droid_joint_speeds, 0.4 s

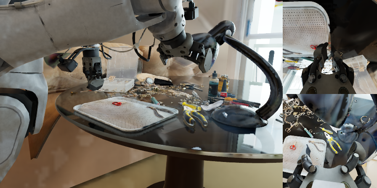R joints -109 -79 124 -133 -51 -30 63, 350 -339 161, 77 23 -59, 28 -96 -2, 121. L joints -19 -95 37 -110 52 -41 -33, 215 -18 65, 4 1 -100, -14 99 0, 8. Camera -97 -686 198, 62 76 -21, 78 -63 1

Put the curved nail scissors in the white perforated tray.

[0.00, 0.00, 0.00, 0.00, 0.00, 0.00, 0.00, 0.00, 0.24, -0.38, 0.07, 0.44, -0.01, 0.03, 0.00, 1.00]
